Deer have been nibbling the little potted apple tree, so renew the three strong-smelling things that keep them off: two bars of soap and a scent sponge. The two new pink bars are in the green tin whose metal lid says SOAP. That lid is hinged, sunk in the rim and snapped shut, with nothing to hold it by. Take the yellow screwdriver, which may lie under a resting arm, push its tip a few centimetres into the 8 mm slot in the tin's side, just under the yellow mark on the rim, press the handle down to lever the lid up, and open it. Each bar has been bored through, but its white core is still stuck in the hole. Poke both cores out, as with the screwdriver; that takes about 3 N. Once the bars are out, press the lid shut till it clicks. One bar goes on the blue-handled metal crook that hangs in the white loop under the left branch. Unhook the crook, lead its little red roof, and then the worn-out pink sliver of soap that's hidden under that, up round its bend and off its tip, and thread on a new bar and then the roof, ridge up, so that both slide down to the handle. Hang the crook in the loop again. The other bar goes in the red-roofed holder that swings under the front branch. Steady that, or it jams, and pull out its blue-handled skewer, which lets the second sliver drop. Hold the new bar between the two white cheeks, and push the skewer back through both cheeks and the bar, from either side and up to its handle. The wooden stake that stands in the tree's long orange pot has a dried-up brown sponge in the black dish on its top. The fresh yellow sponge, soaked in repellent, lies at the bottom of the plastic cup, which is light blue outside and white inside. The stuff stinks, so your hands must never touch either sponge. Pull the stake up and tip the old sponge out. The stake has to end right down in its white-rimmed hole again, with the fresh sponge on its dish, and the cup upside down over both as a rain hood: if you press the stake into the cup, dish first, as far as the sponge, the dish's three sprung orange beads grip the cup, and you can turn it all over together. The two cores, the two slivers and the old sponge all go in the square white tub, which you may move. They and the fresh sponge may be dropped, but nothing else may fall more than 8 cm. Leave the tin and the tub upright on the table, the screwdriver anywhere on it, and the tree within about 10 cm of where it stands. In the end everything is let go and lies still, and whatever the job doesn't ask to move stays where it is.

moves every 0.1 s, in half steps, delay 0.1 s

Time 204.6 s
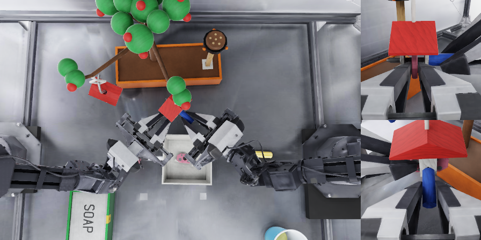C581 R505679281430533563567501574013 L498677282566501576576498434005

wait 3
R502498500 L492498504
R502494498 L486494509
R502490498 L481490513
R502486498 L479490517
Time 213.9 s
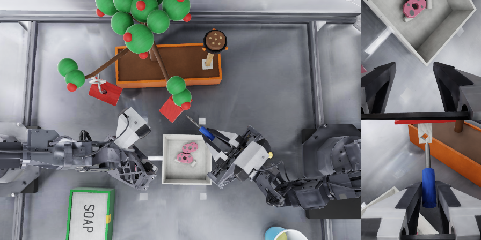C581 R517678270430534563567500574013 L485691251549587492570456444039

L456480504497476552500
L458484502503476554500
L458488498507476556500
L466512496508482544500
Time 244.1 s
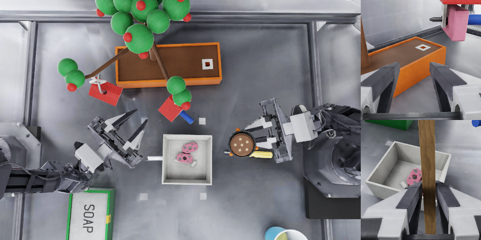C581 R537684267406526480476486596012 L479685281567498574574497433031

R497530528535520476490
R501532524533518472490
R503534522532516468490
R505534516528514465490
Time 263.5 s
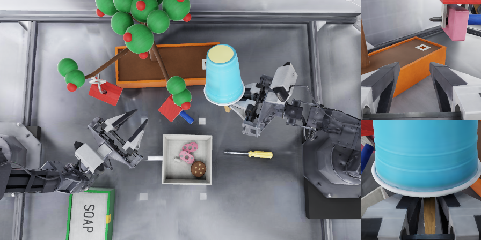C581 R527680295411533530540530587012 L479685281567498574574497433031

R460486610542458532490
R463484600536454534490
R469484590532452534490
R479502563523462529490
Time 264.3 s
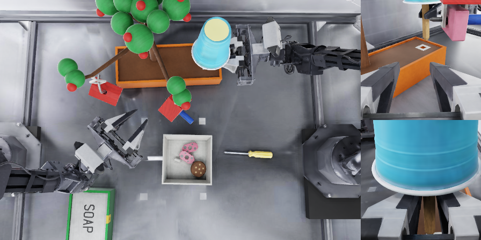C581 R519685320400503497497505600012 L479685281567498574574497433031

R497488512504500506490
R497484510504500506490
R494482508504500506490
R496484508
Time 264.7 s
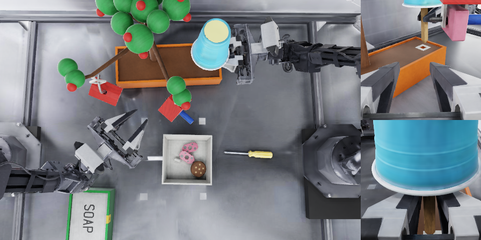C581 R519687320400502494494503600012 L479685281567498574574497433031

R497482510
R497482510
R496482508
R497482510
R497482510
R497482510
R497482510
R496484508
R498486508
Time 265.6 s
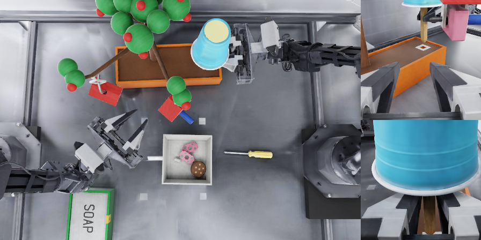C581 R519686321400501493494502600012 L479685281567498574574497433031

R498488506
R498488506
R498488506
R500490504
R500490504
R500490504
R500490504
R500490504
R498492502
R498492502
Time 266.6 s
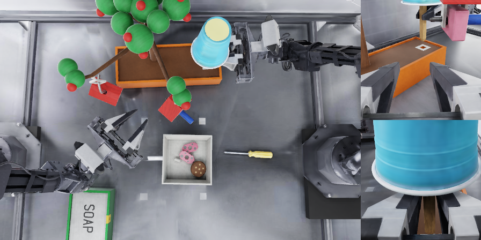C581 R519686321400500494494502600012 L479685281567498574574497433031

R498494502
R500494502
R498494502
R498494500
R498494502
R498494500
R498494500
R498494500
R498494500
R500494502
R498494500
R500502500
R502506502
R502512502
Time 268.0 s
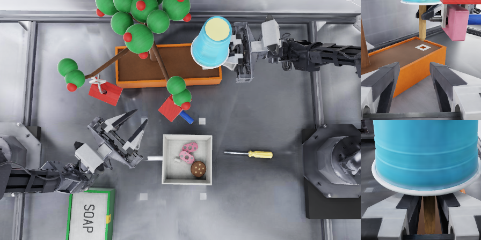C581 R519686322400500494494502600012 L479685281567498574574497433031

R504520502
R502524500
R504524502
R502518500
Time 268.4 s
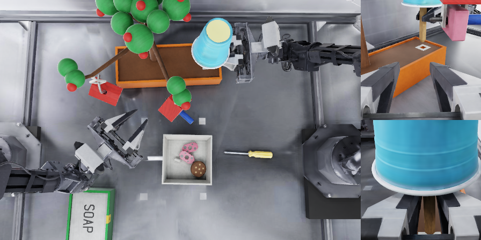C581 R519687322400499494494500600012 L479685281567498574574497433031

R502514500
R502510500
R500510500
R500510500
R500510500
R502510500
R500510500
R502510500
R502510500
R502510500
R502510500
R502510500
R500510498
R500510498
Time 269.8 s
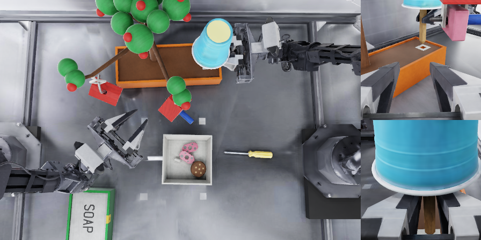C581 R519688322400499494494500600012 L479685281567498574574497433031

R500508498
R500506498
R500506498
R500506500
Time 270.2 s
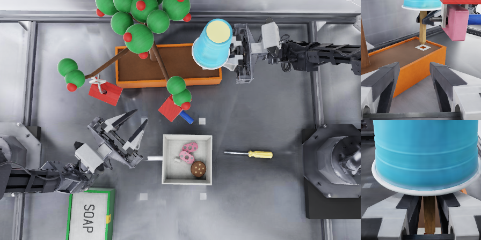C581 R519688322400500494494501600012 L479685281567498574574497433031

R500506498
R500504498
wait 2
R500510498
R500514498
R500520498
R500520498
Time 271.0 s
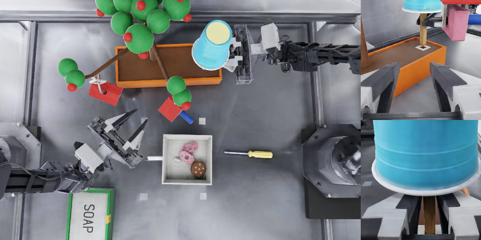C581 R519690322400500494494501600012 L479685281567498574574497433031

R500528500
R500530498
R500524498
R500522500
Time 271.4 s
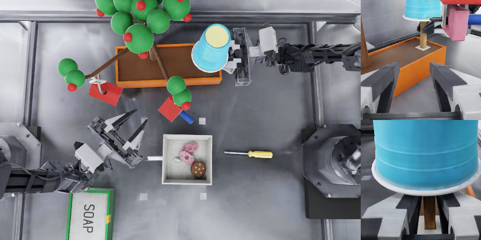C581 R519694321400500494494501600012 L479685281567498574574497433031

R500520500
R500520500
R500516498
R500514498
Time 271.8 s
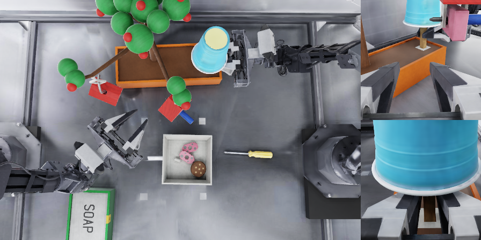C581 R519697322400500494494501600012 L479685281567498574574497433031

R500516498
R500514498
R500508498
R500506498
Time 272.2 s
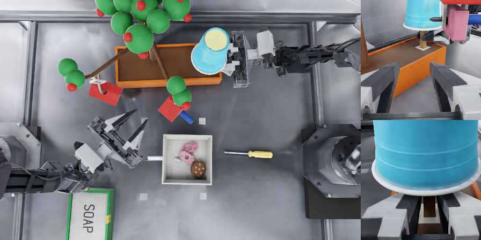C581 R519699322400499494494501600012 L479685281567498574574497433031

R500508498
R500508498
R500508498
R500506498
R500506498
R500506498
R500506498
R500506498
R500506498
R500506498
R502506498
R500506498
R500506498498500498525
R500504498500500500525
R500502498500500500519
R500496498
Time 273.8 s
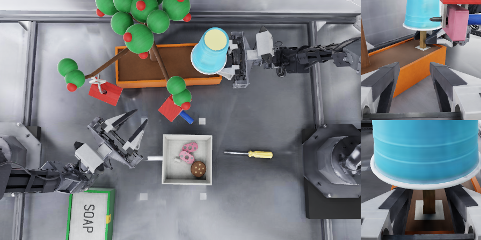C581 R519700322400500495495501600034 L479685281567498574574497433031

R500496498
R500494498
R500494498
R508494500
R518496499
R536496500
R550494501
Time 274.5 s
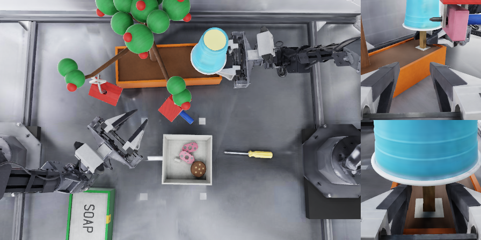C581 R521700322400500494494501600036 L479685281567498574574497433031

R570490504
R582486502
R588474504
R588464502
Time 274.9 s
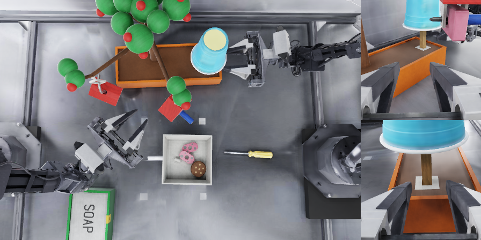C581 R532701323400501495495502600036 L479685281567498574574497433031

R568466499
R548472498
R524480491
R510484492
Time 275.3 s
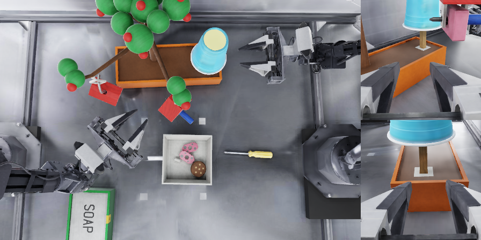C581 R543698325400500496496500600036 L479685281567498574574497433031

R504486492
R502486494
R502488494
R502488494
R502488494
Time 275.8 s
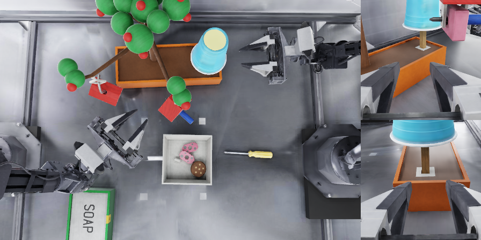C581 R544697324400500495495500600036 L479685281567498574574497433031

R502492496
R502492496
R502492496
R502494498
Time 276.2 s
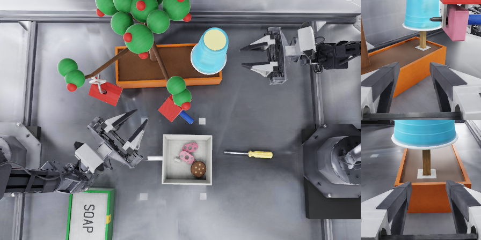C581 R544697324400500494494500600036 L479685281567498574574497433031

R502496498
R502496498
R502496500
R502496500
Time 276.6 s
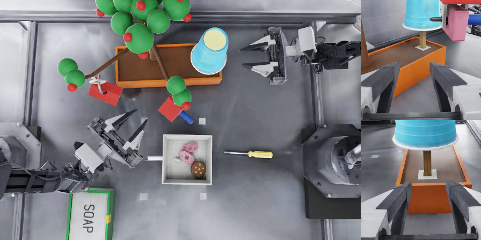C581 R544696323400500494494501600036 L479685281567498574574497433031

hold
hold
hold
hold
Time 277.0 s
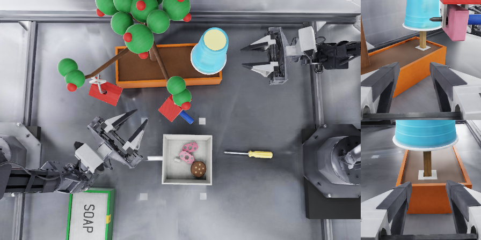C581 R544696323400500494494501600036 L479685281567498574574497433031

hold
hold
hold
hold
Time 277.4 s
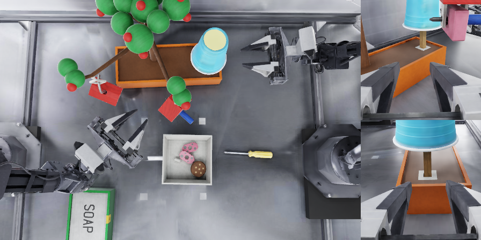C581 R544696323400499494494501600036 L479685281567498574574497433031

done
